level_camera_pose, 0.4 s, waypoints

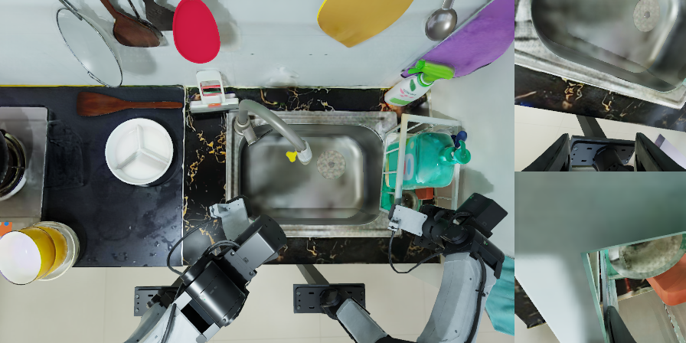R 450 757 -67, 19 97 11, 24 -15 96, 5. L 23 623 -88, 33 93 15, 84 -36 40, 42. Camera 873, 2 100 8, 100 -2 0
R612689233519597511524485596005 L506656228533593515584464540042

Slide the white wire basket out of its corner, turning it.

R611688224524597507535485592000
